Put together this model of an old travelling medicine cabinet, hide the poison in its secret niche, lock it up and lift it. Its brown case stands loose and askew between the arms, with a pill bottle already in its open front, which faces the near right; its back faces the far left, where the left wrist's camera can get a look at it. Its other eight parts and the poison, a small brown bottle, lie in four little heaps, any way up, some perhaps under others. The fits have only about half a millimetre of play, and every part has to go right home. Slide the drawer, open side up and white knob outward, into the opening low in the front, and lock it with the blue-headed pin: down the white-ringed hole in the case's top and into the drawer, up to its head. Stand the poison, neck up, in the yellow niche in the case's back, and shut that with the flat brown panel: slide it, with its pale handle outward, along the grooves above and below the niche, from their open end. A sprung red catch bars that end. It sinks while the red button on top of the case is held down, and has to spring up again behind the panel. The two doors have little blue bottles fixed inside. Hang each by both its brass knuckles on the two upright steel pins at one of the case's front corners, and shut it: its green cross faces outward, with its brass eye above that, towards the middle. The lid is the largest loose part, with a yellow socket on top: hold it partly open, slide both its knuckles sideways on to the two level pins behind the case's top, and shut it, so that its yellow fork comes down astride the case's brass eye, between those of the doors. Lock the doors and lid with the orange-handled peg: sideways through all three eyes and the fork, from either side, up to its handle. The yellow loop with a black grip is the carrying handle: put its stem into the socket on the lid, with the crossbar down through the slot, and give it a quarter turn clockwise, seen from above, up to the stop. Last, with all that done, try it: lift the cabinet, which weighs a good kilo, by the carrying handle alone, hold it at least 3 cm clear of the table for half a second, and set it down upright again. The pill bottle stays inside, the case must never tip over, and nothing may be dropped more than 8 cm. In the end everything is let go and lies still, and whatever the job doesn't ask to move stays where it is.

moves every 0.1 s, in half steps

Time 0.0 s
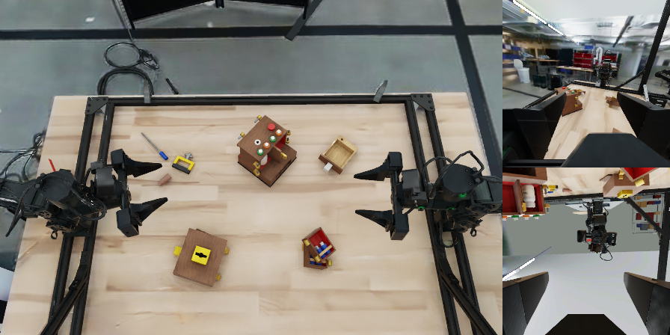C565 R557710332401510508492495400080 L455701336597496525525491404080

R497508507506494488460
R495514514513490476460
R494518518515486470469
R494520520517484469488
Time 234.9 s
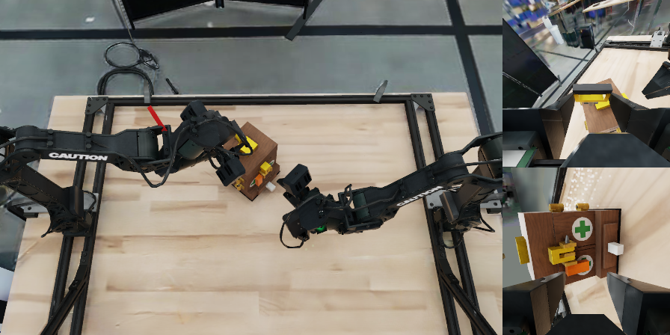C565 R519731345437550560535587465044 L493704366562553558555524420052

L514496499490484484490
L514496499488482484490
L512498497489484486490
L512500499491486488490
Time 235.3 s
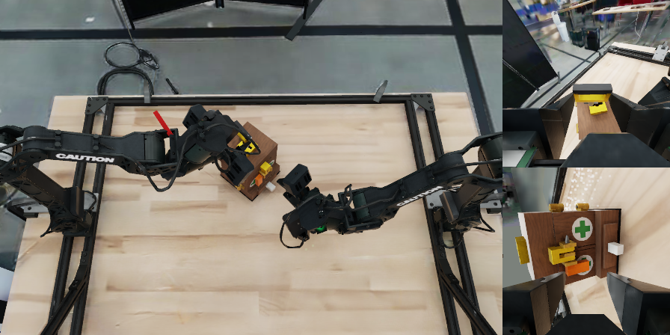C565 R519731345437550560535587465044 L495703366560551562566513426052

L510500500493486487490
L510500498493488487490
L506498499494492493490
L504502501497496495490
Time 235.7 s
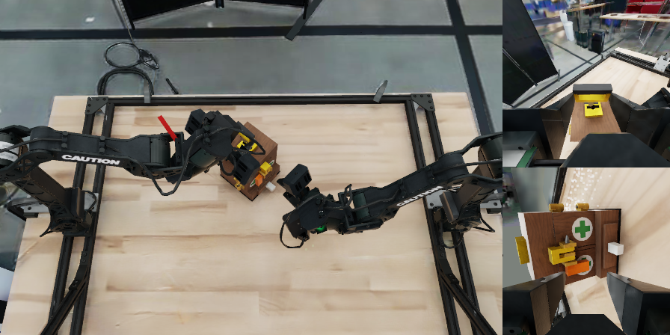C565 R519731345437550560535587465044 L497703366559550564572505430052

L504506499497498497490
L504508501497496497490
L504508501497496497490
L504508499497496497490
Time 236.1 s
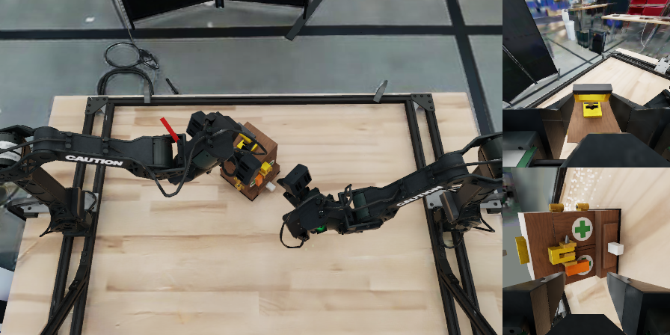C565 R519731345437550560535587465044 L497705366558550564573503432052

L502508500499496496490
L504510499497496497490
L504508499497496497490
L504504501
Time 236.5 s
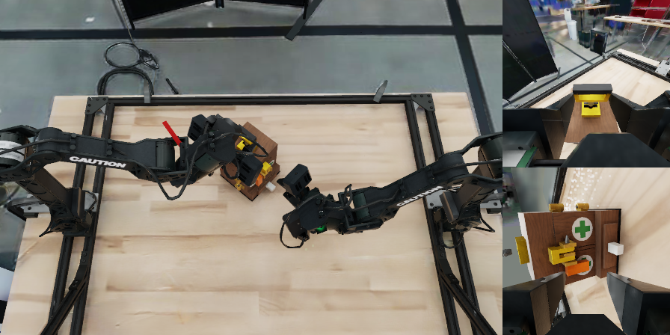C565 R519731345437550560535587465044 L498707366557549565575500434052

hold
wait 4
L500502500
L500506500
L498508500
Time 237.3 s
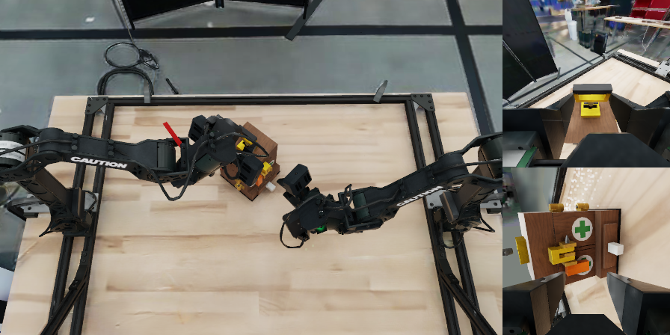C565 R519731345437550560535587465044 L498707366557549565575500434052

L498508500498500500490
L500506500
L500508502
L500506500
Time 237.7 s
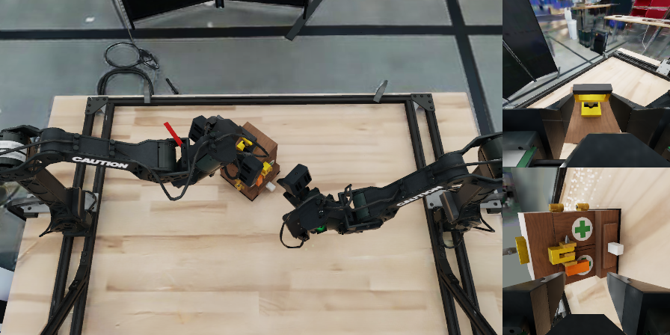C565 R519731345437550560535587465044 L498708366557550565575500434052

L500506500
L500506500
L500506500
L500504500
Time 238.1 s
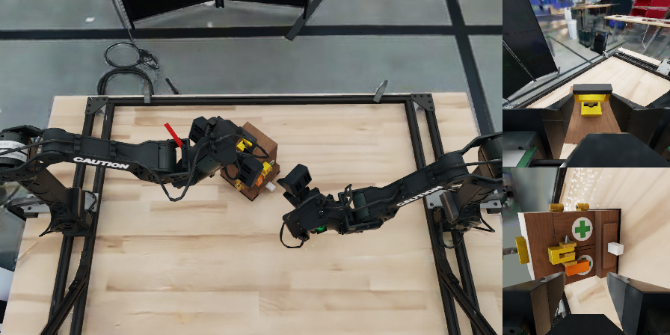C565 R519731345437550560535587465044 L498709366557550565575500434052

L500504500
L500508500
L498508500
L498508500
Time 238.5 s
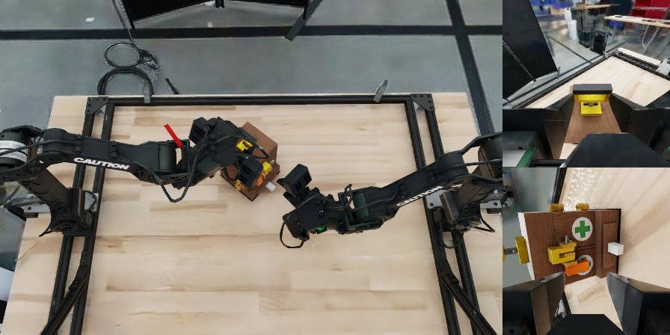C565 R519731345437550560535587465044 L498710366557550565575500434052

L500510500
L500508500
L500508500
L500508500
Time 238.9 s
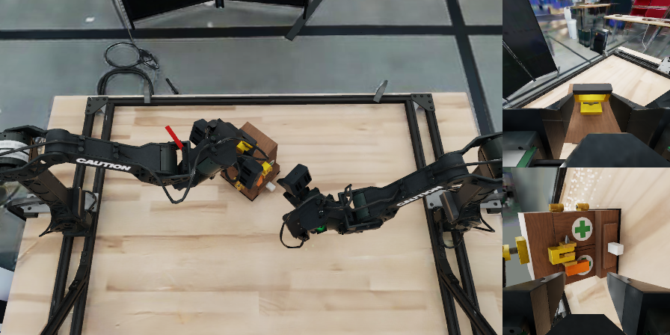C565 R519731345437550560535587465044 L498712366557550565575500434052

L500508500
L500508500
L500506500
L500506500
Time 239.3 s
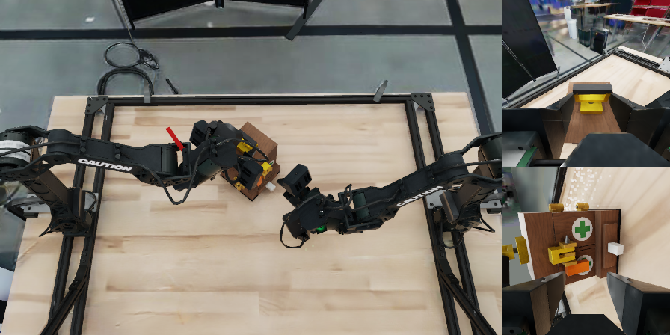C565 R519731345437550560535587465044 L498713366557550565575500434052

L500506500
L498506500
L498504500
L500506500
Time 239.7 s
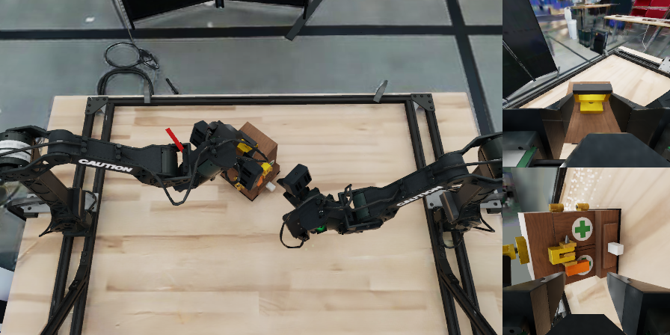C565 R519731345437550560535587465044 L498713366557549565575499434052

L500504500
L500504500
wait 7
R508502500 L500504500500504500490
R516502498 L500504500500508500490
R518502498 L499504502500508502490
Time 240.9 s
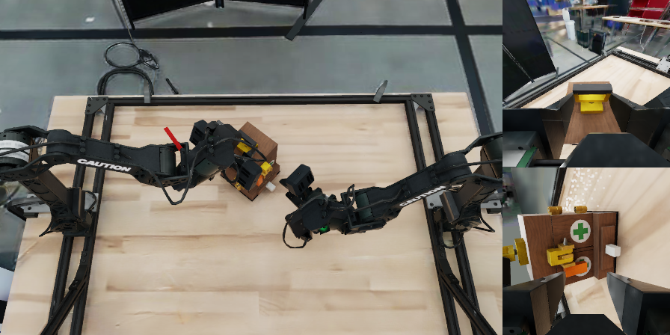C565 R521731345437550560535587465044 L498713366560549564573499432052

R516500496 L500504500500508502490
R514500497 L500504500498508500490
R512500499 L498502500498506500490
R512500499 L498502500500506502490
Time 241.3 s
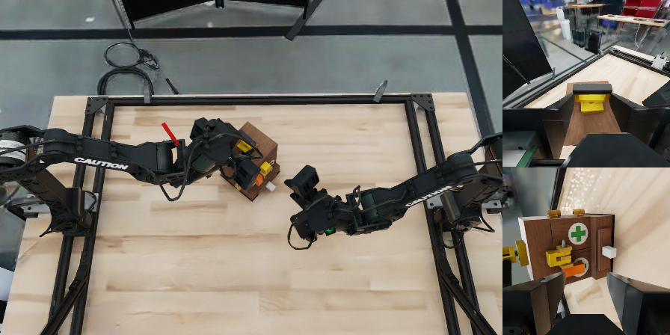C565 R523731345437549560535587465044 L498713366562550560570499428052

R510500500 L498504500500506502490
R510502500
R510500498 L500504500500504500490
R510500498 L500504500500506500490
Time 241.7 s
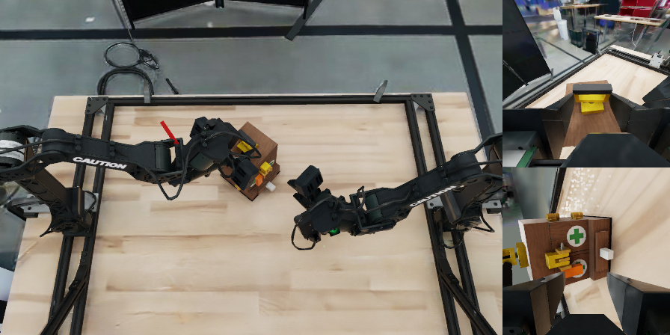C565 R525731344437549560535587465044 L498713366564549558567499426052

R508500498 L498504500
R506500501
L500502500500518500490
L502502500502534501490
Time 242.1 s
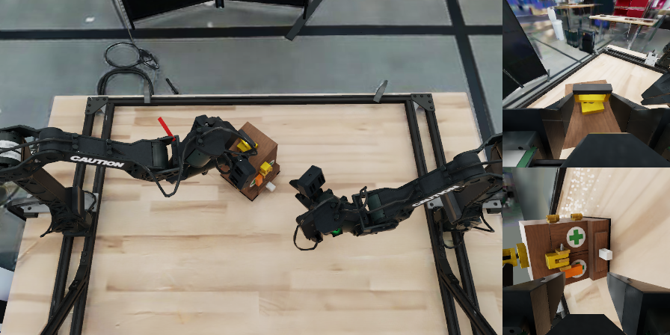C565 R526731344437549560535587465044 L498713366569550552561499421052

L500502500502540501490
L501502498502540501490
L501502498500540502490
L500500498503540503490
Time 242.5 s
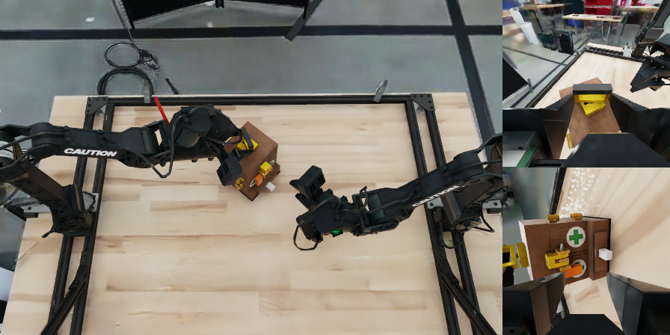C565 R526731344437549560535587465044 L498713366581550532537499407052

L500502498502540501490
L501500496502540501490
L501502496502540501490
L501502498502540501490
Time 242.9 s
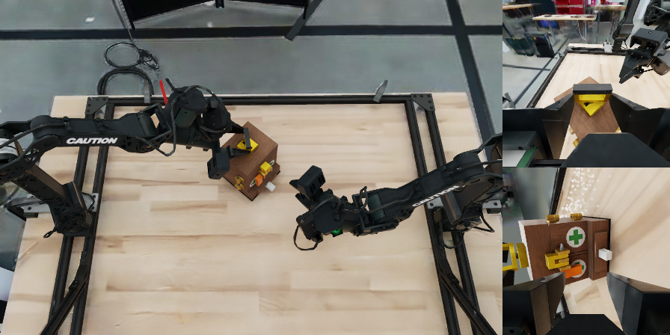C565 R526731344437549560535587465044 L498713366586550509510500401052

L500504498500540502490
L500500498502540501490
L500502498502540501490
L499504496500540502490
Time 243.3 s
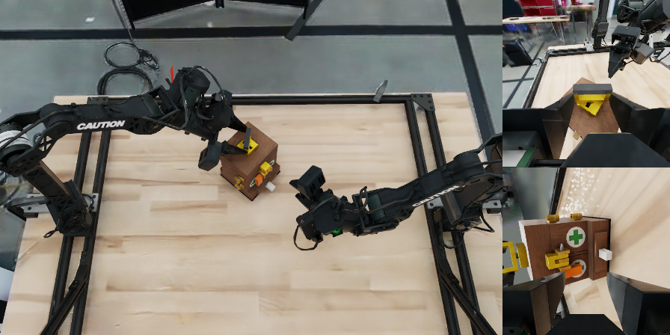C565 R526731344437549560535587465044 L498713366585550485483500401052

L501502496500540502490
L501502498502540501490
L499504496500540502490
L499502496500540502490
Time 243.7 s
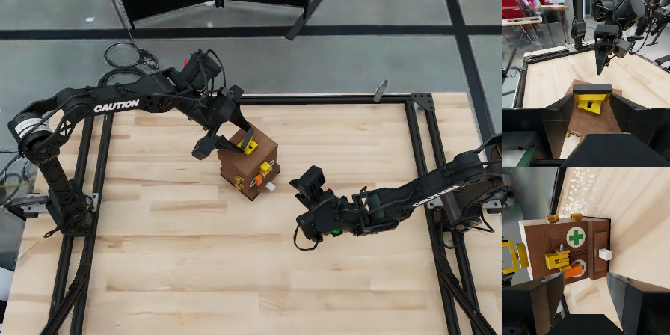C565 R526731344437549560535587465044 L498713366578551463457500410052

L499502496502542501490
L499502494502542501490
L499502496500530500490
L499502496500520500490
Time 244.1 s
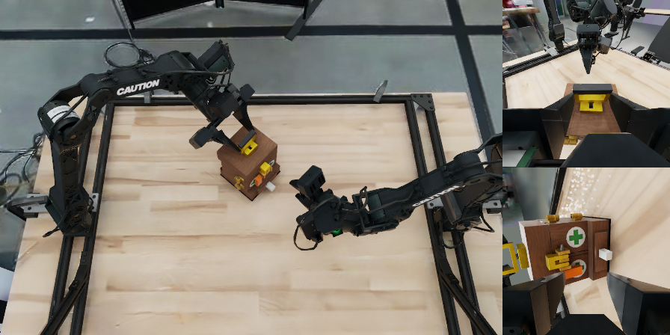C565 R526731344437549560535587465044 L498713365567551446436501423052

L500502498499514502490
L501500498499516502490
L500502498500510500490
hold
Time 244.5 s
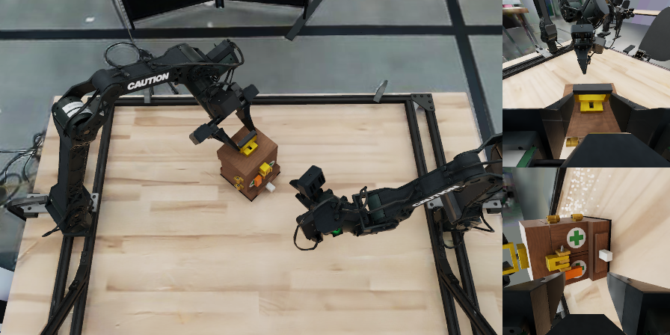C565 R526731344437549560535587465044 L498713365562551440430501428052

L500502498
L501502498
hold
hold
R494496501503496487500
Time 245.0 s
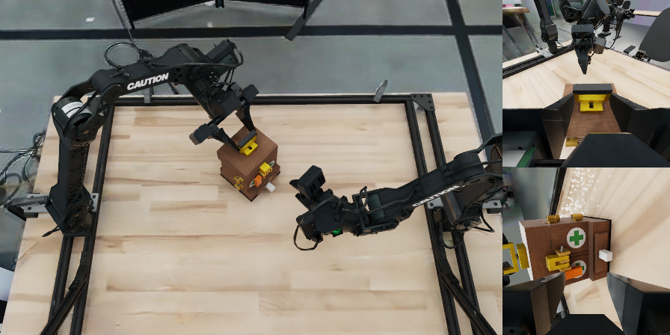C565 R526731344437550560536587465044 L498713365562550440431500428052

R486488503509490475500
R480484503511484469500
R480488503511484467500
R480490503511484467500
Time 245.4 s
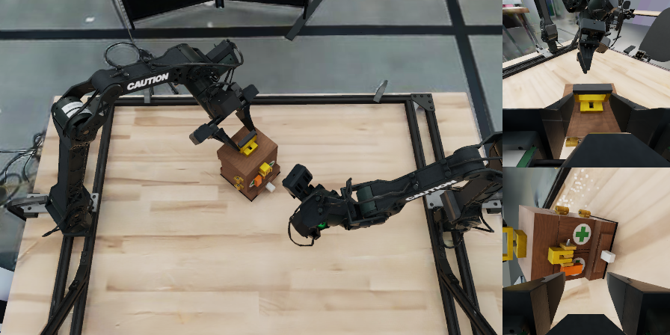C565 R522728345443559557556579476044 L498713365562550440431500428052

R478490503513484466500
R479492505513482466500
R478492503513482466500
R480496503511484467500
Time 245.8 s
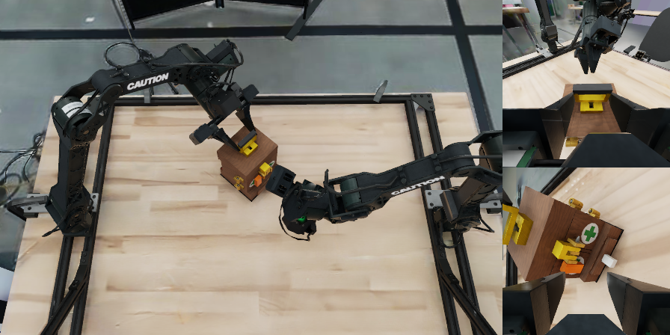C565 R518726346451566556575565490044 L498713365562550440431500428052

R478498503511484467500
R478500503511484469500
R481502505513484466500
R481504505513484466500
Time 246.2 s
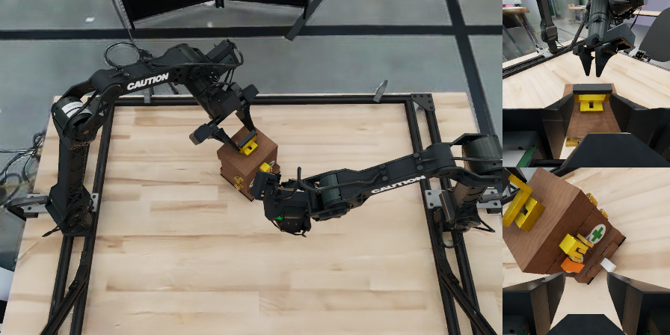C565 R514727347461572557589546503044 L498713365562550440431500428052

R481506505513482466500
R478508503511482467500
R478510503511484467500
R478512503511484467500
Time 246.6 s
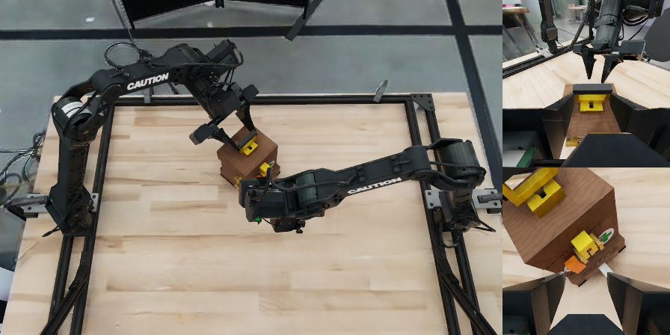C565 R510728347471576558596524517044 L498713365562550440431500428052

R479516505513484466500
R483514508512486471500
R490514509511488475500
R495508505507492484500
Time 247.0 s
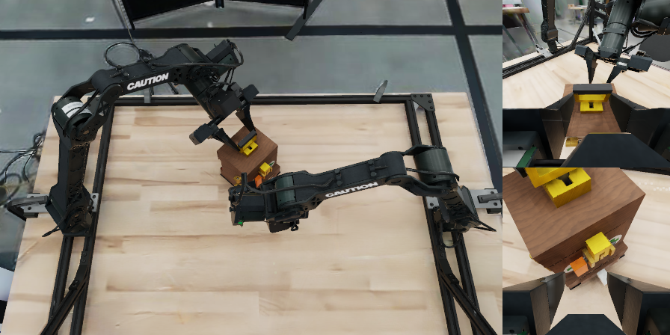C565 R507731349480576562596504527044 L498713365562550440431500428052

R501504506503496493500
R506502509
R506502507
R505500505
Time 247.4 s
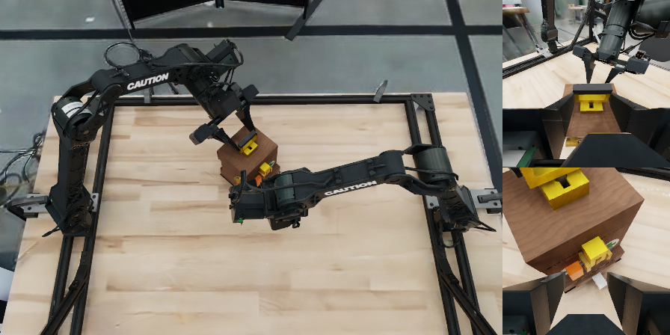C565 R508732350481576562596502528044 L498713365562550440431500428052

R505500505
R505502505
R503502505
R503502505
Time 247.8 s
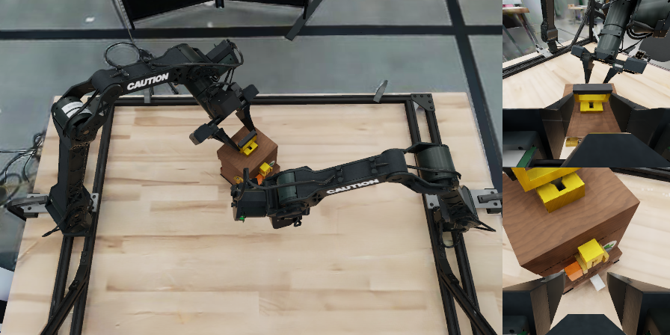C565 R509732351480576562596502528044 L498713365562550440431500428052

hold
hold
hold
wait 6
R496492482
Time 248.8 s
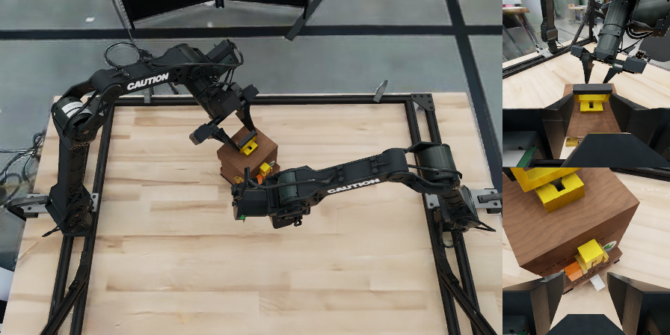C565 R509732351480576562596502528044 L498713365562550440431500428052

R488480466
R518480461
R550486468
R543494482
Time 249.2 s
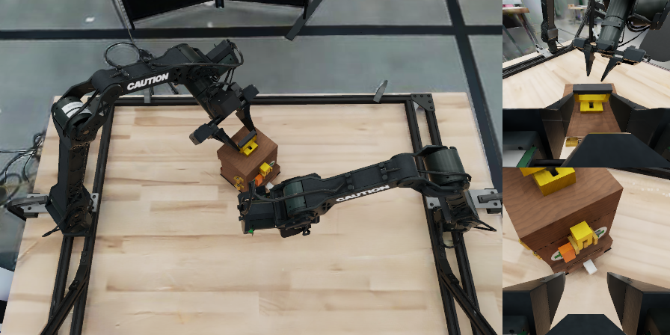C565 R514729345481576562596501528044 L498713365562550440431500428052

R543498490
R547500491
R550500492
R537500491
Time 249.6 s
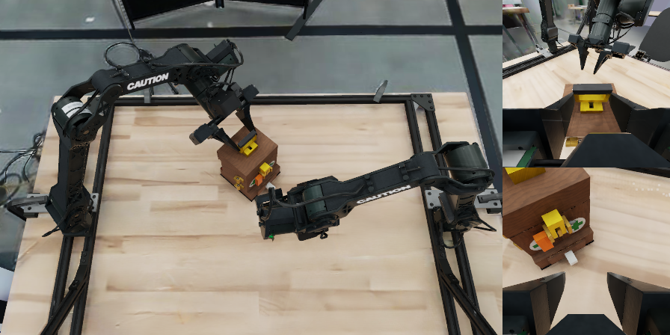C565 R523729343481576562596501528044 L498713365562550440431500428052

R532500495
R523500495
R519498495
R516498496
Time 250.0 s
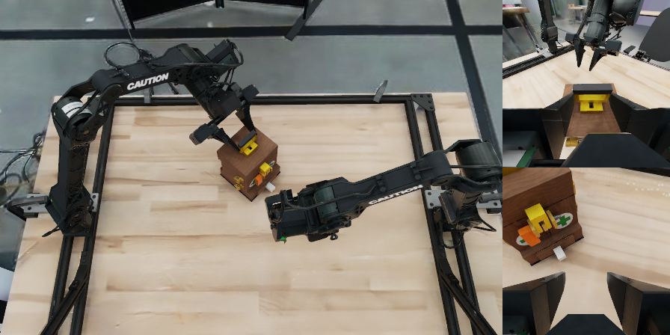C565 R528729343481576562596501528044 L498713365562550440431500428052

R514498497
R510498498
R507498496
R507498496
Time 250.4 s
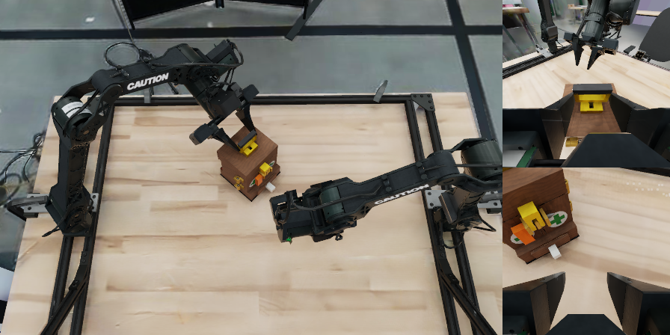C565 R531729343481576562596501528044 L498713365562550440431500428052

R509498496
R508498498
hold
hold
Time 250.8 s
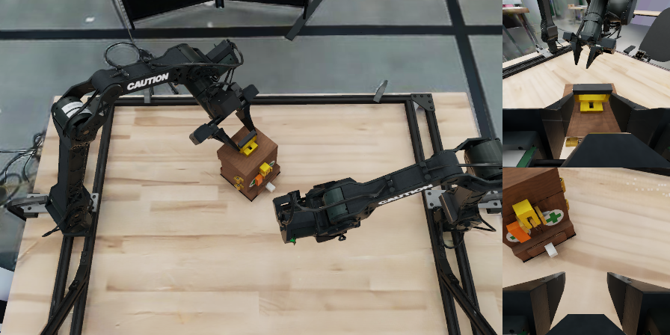C565 R532729342481576562596501528044 L498713365562550440431500428052

R497498497
R497498497
R498496499
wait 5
L500498498
L500494498
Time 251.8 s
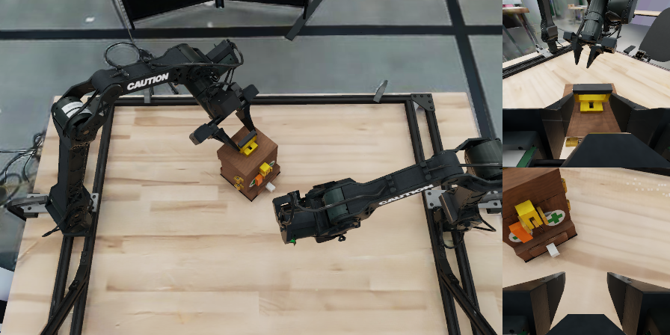C565 R532728342481576562596502528044 L498713365562551440431500428052

L500486498
L500482498
L500472498
L500464500
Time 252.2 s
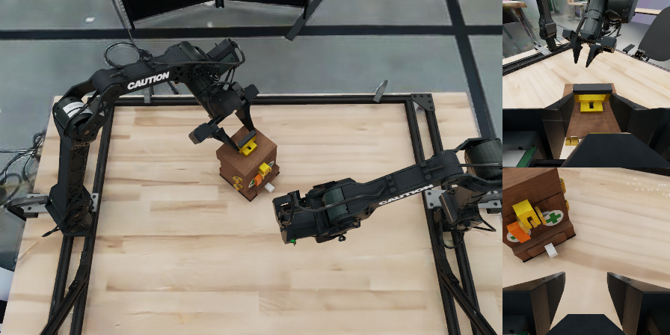C565 R532728342481576562596502528044 L498712365560553440431498428052

L502454500
L501448498
L501448498
L500450498
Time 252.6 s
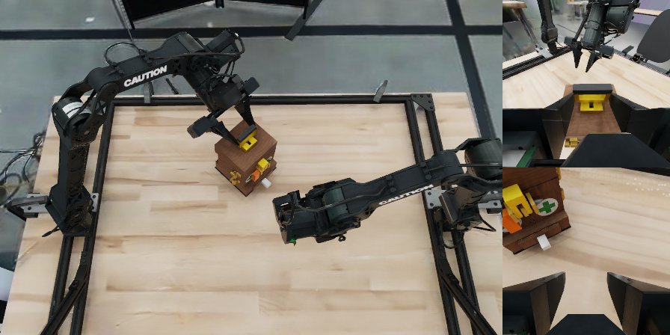C565 R532728342481576562596502528044 L498705365560553440431497428052

L500456500
L501464498
L501476498
L501482498
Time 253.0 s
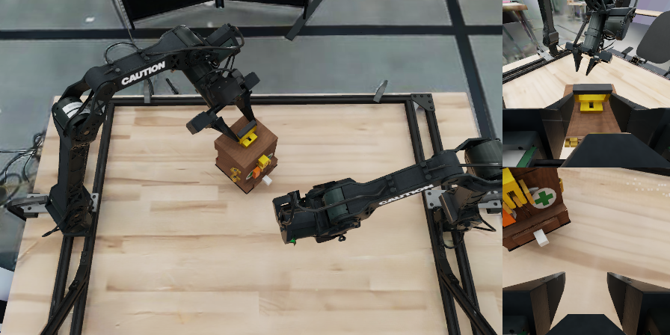C565 R532728342481576562596502528044 L498702365560553440431498428052

L500486498
L500486500
L500486500
L501486498
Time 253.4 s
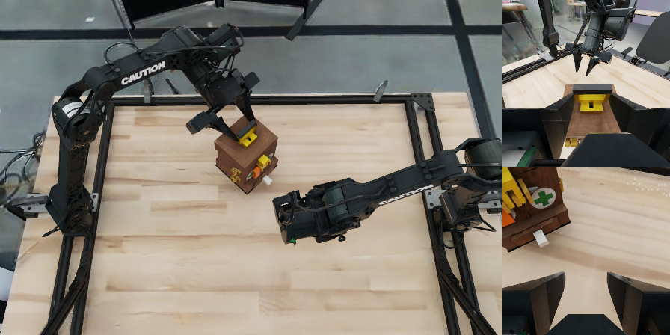C565 R532728342481576562596502528044 L498701365560553440430498428052

L501488498
L500494500
hold
hold
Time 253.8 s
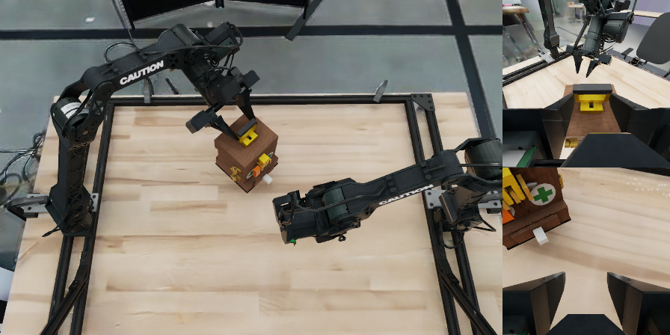C565 R532728342481576562596502528044 L498700365561552440431499428052

hold
hold
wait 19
L500502500
L500510500
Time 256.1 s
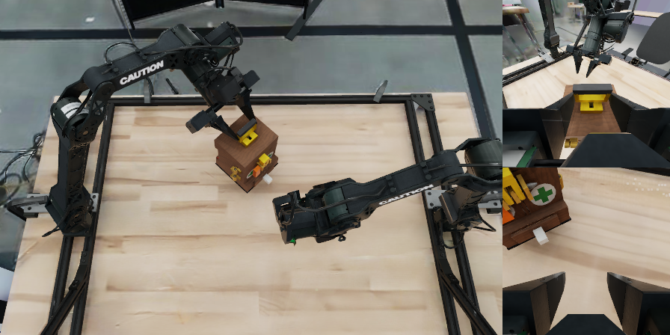C565 R532728342481576562596502528044 L498700365561552440431499428052

L500518500
L500512500
L500512500
L500516502
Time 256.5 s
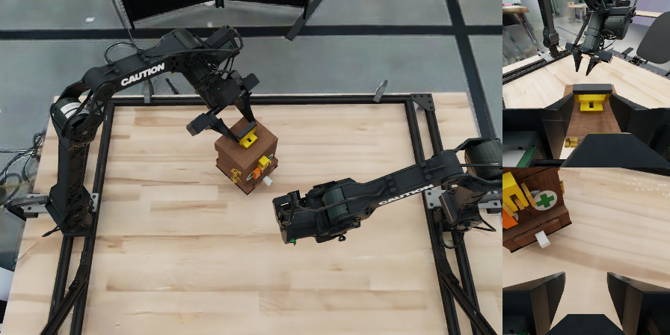C565 R532728342481576562596502528044 L498703365561552440431499428052

L502516500
L500518502
L500518500
L500512500
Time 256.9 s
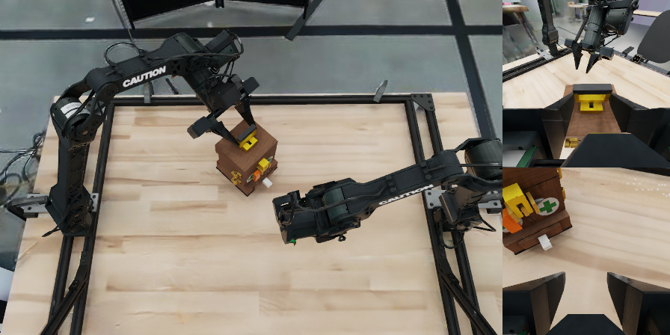C565 R532728342481576562596502528044 L498706365561552440431499428052

L500512500
L500514500
L500516500
L502512500
